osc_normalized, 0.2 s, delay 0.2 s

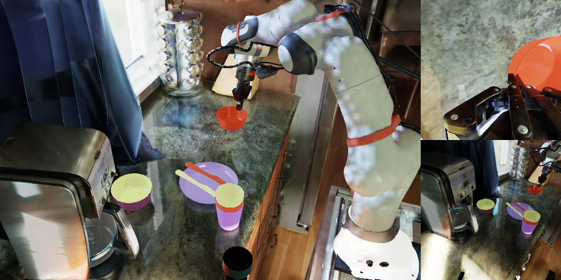R 506 -439 51, 4 25 -97, 17 95 26, 2. Camera 125 811 835, 30 -75 -59, -93 -37 0

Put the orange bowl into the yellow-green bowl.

[0.011, 0.045, 0.099, 0.000, 0.000, 0.000, 1.00]
